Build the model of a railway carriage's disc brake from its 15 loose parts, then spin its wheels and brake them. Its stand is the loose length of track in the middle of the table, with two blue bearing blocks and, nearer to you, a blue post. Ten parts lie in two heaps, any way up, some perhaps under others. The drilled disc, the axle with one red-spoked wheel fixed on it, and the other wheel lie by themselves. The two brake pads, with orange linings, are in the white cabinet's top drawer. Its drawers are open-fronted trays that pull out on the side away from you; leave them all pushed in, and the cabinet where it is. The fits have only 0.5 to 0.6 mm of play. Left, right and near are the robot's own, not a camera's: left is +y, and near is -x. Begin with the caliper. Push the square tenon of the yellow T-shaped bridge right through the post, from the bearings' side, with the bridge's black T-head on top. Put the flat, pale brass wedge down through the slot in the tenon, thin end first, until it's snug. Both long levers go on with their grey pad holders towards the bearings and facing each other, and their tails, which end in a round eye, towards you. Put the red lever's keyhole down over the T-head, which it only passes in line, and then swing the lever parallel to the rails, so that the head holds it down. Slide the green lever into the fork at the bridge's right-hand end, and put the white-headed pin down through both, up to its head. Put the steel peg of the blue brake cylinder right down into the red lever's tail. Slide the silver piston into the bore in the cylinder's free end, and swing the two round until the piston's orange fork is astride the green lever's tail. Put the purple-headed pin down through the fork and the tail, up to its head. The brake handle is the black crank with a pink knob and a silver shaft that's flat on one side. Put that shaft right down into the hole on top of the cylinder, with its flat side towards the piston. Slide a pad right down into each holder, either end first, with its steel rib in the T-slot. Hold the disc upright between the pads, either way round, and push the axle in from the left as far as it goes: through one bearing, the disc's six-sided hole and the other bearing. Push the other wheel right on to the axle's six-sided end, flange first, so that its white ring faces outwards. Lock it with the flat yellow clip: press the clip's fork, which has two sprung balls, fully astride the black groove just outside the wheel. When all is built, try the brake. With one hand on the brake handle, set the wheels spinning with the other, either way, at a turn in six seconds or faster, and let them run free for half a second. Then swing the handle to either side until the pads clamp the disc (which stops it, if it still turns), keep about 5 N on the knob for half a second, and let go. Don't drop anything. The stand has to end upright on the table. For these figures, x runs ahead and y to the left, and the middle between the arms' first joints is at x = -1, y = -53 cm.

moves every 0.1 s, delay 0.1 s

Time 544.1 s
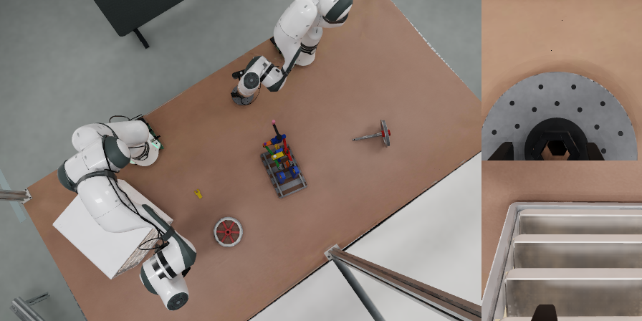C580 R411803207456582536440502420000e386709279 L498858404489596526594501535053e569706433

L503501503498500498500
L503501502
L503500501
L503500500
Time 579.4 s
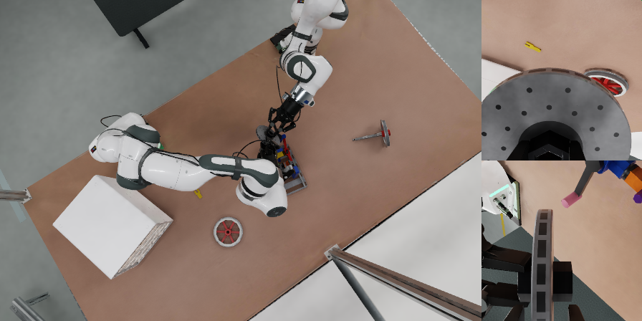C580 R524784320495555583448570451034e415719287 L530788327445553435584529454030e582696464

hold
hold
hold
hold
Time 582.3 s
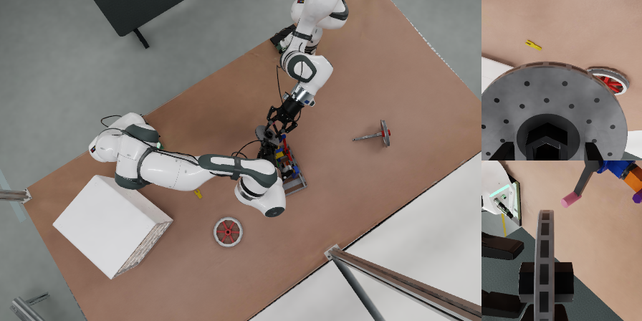C580 R524785320496555583448570451014e414718287 L530787327445552435583530454052e582696465

R502498500 L505497508
R502498500 L509494513
R504500499498498498490 L516487521
R505501498497497495490 L521482529
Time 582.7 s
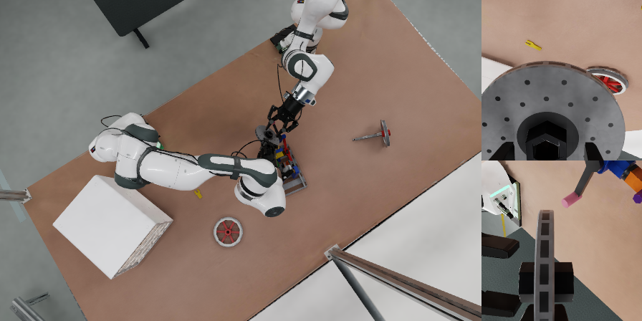C580 R524784320496555583449571451014e414718287 L532784329445553435584529454052e583697470

R509503495491491486490 L523473540500500500500
R513506491485486479490 L523467549499501499500
R518509487478477471490 L517459561499502498500
R522509486473471466490 L513453569498503497500
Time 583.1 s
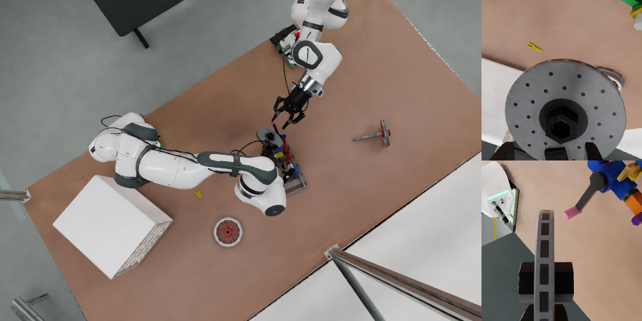C580 R527786316499566575474572436014e414716290 L538774340446555436584528453052e586700489

R525509484470465465490 L509448576498503496500
R526509483468461465490 L507446580497503496500
R527509481467458468490 L512448578496503494500
R527509480467456470490 L517452573496504493500
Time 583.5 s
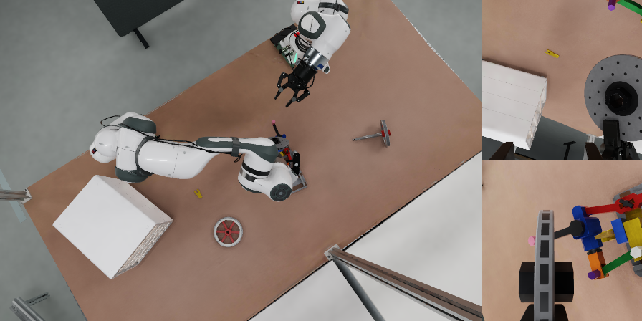C580 R534789312503586550528547416014e414715294 L539758361445557439582523448052e587713515

R527509479466454474490 L533461560495505491500
R528509479466453478490 L544469548495507489500
R527510479465452482490 L562480531494510487500
R528509479465451486490 L573487519494512486500
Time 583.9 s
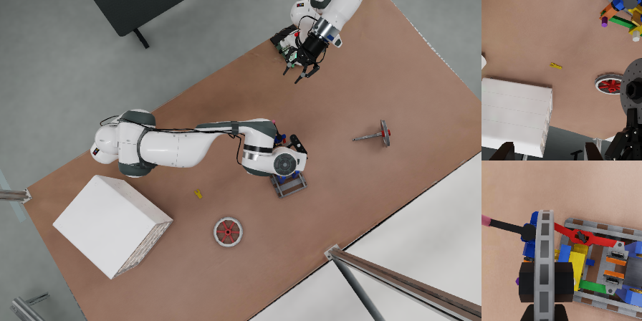C580 R540791306508597524569512428014e415714298 L551751376449562440582512444052e583727532

R528509479464450490490 L580491510494516485500e495492494
R529510479464450493490 L583491505494517484500e499479483
R531513479463450498490 L585489502495518484500
R532515478462451501490 L587489498496518484500
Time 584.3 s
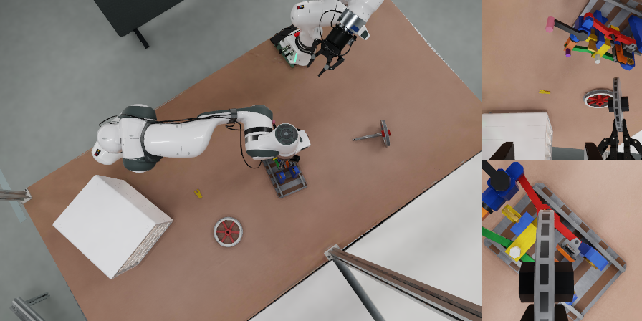C580 R546792301514599492595485474014e418715302 L576751383452568444574496432052e582730534

R533516479463453505490 L588490494497519484500
R533516480465456508490 L590491491497520484500
R530515482470464509490 L591492490498520484500
R528513484475471508490 L591493490498521484500e525450447
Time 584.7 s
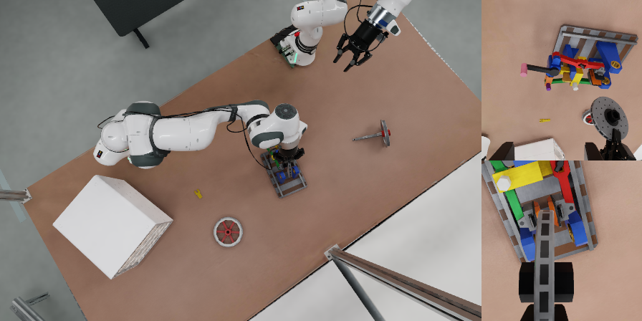C580 R553796295518591463596492528014e422717306 L606751387456575450558481420052e586722527

R524514488483482505490 L591493489499522484500e528452443
R520515491489489503490 L592493489499522484500
R517518493493494501490 L593494488499522484500
R516520494495496500490 L593494488499522484500
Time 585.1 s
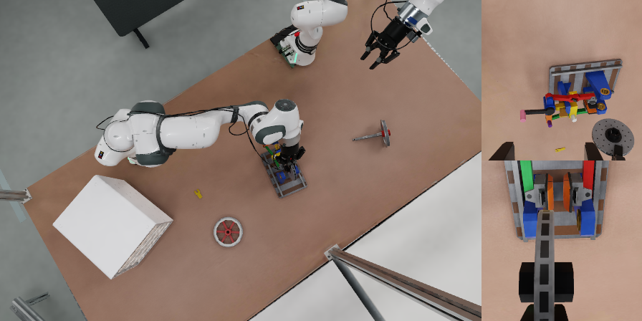C580 R555800294519588456592499538014e424719306 L629751390458580456541473413052e592714518

R515518495496497500490 L590498485500522485500
R514516496497498499490 L587502483500521486500e531467427
R513511496497498499490 L578516476501518487500e525469424
R512507497496499499490 L571529470501516488500
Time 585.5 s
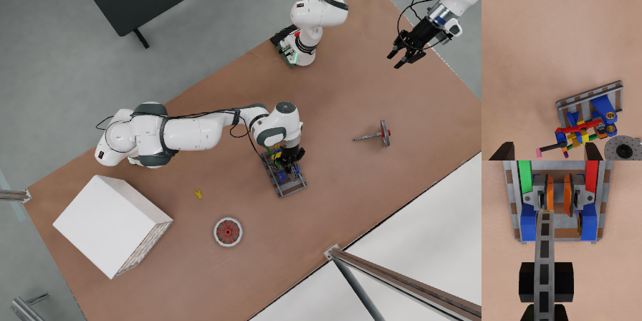C580 R555804293519588457592500539014e425720306 L654753391460583462521468408052e602707505

R511505497496499499490 L560547462502513490500
R511504497496499499490 L552558455501510492500
R511505497496499499490 L546564449500508493500
R511505496496499499490 L544567446499506493500
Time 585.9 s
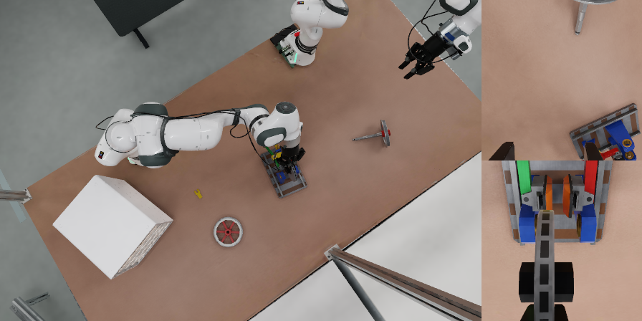C580 R556804293520587455591500540014e426721306 L669773383459585467510469406052e607701483

R510505498 L541560451500505493500
R509504499 L539544458500504490500e465498361
R507501499 L545546458502505487500e465515351
R504499499 L549556455503506486500
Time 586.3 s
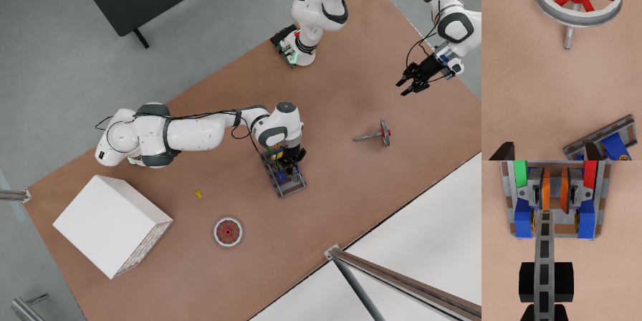C580 R558805293520586454591500541014e427723306 L676788374459584464509465407052e606702454

R501498499 L551572455504507488500
R499498500 L552584455505507491500
R497499500 L550586455504508492500
R497499500 L546576456502508493500
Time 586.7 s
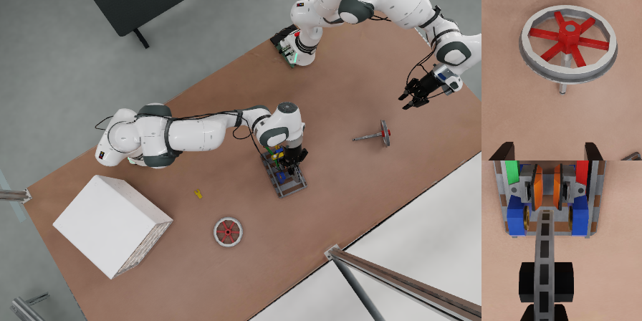C580 R559805293521586454591500541014e428723306 L688811365463588469505469405052e607712427

R497500500 L542567457500508494500
R497500500 L534549463499507495500
R497500500 L528536468498507495500
R497500500 L520521474498506496500
